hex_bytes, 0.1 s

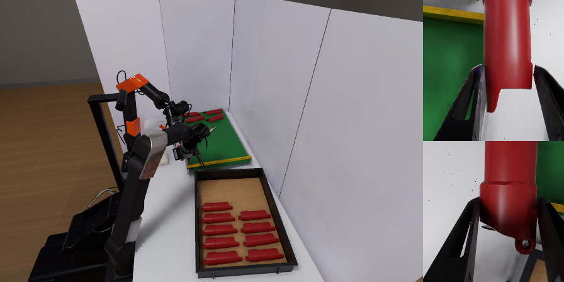R -124 660 776, -22 81 54, 93 0 37, 40. L -153 660 852, 27 68 -68, -93 0 -37, 39. Camera 781, 0 59 81, 100 0 0

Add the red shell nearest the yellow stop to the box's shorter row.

8017F7804800800800FFF8038037D97F28118085FB
